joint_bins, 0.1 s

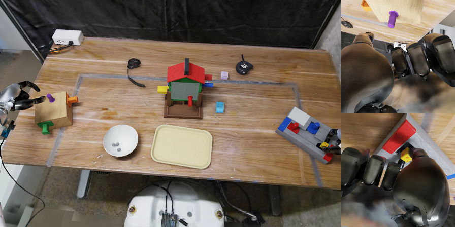R joints -95 -54 31 -103 -23 -9 21, 427 -563 55, 21 27 -94, -78 63 0, 18, tips 7 -144 240, 6 -170 241, 13 -139 144, 30 -147 140, 45 -146 122. L joints 70 31 -34 -96 26 -3 -31, 542 537 167, 51 -45 -73, 68 73 4, 34, tips -41 137 239, -41 180 239, -17 145 149, 0 151 138, 18 158 128. Camera 38 19 900, 52 2 -86, 4 -100 0

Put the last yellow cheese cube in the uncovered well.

129 128 127 129 128 128 128 44 128 128 128 128 128 128 128 128 128 128 128 128 128 128 128 128 128 128 128 128 128 128 97 128 128 128 128 128 128 128 128 128 128 128 128 128 128 128
